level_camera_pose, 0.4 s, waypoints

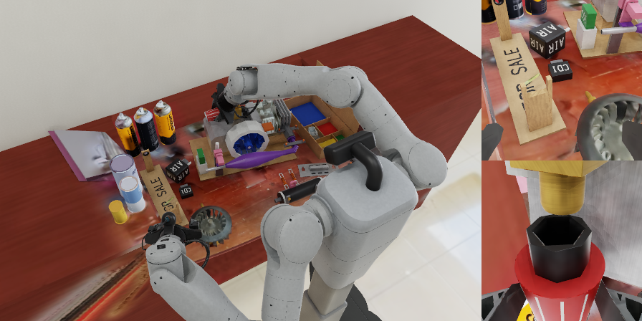R -99 997 1073, -46 83 33, 25 47 -84, 45. L -188 983 606, -6 57 82, 99 -3 10, 82. Camera 1178, 0 76 65, 100 0 0
R475749518454583533525547416045 L453746402494557582599497510082

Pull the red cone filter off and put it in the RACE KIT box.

R474745518454583532525547416001
